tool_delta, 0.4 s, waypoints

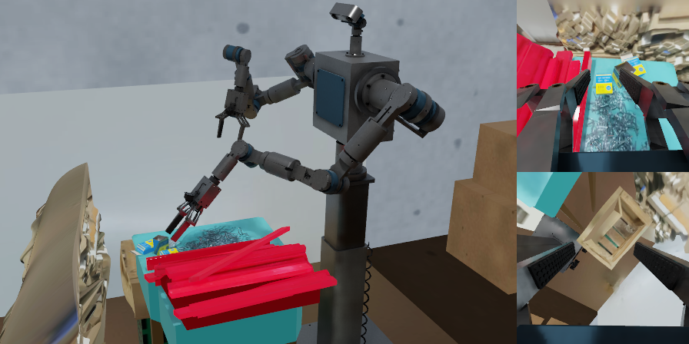R -124 685 2239, -21 97 -11, -83 -11 55, 93. L -280 821 1658, -62 73 -29, -42 0 91, 51. Camera 908, 0 34 94, 100 0 0

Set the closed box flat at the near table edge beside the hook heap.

L496499505500500499485
